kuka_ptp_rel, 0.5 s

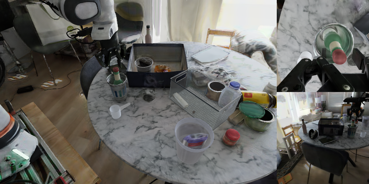R joints 2 -6 -11 -142 -1 138 88, 466 -70 179, 1 1 -100, 99 -13 1, 52. Camera 115 -583 577, 51 54 -67, 68 -73 -7

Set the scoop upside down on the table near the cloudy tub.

PTP_REL {A1 -3.95, A2 5.52, A3 -12.41, A4 6.57, A5 24.89, A6 -20.43, A7 -18.76}
GRIP(66.9)
